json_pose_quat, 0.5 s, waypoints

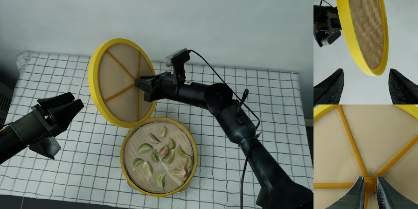R 434 69 278, 33 87 -36, 71 -48 -51, 15. L 335 216 338, 74 -65 -19, 50 71 -50, 50. Camera 169 0 773, 38 4 -93, 9 -100 -1
{"right": {"position": [0.434, 0.069, 0.278], "rotation": [0.443, -0.783, -0.254, -0.355], "gripper": 0.015}, "left": {"position": [0.335, 0.216, 0.338], "rotation": [0.516, 0.073, 0.768, -0.372], "gripper": 0.050}}

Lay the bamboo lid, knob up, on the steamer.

{"right": {"position": [0.364, 0.077, 0.251], "rotation": [0.381, -0.825, -0.327, -0.259], "gripper": 0.000}, "left": {"position": [0.329, 0.260, 0.342], "rotation": [0.573, 0.058, 0.773, -0.264]}}
